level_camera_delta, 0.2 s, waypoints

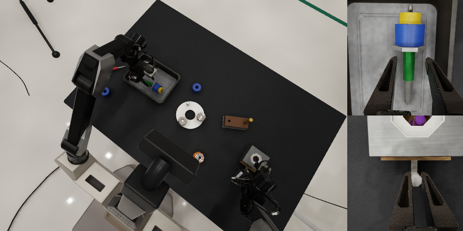R 325 813 -72, 32 85 41, 79 0 -61, 13. L -113 785 346, 44 85 -29, -57 1 -82, 33. Camera 855, 0 98 22, 100 0 0

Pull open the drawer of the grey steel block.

R484501480499500501487 L500500500500500500501
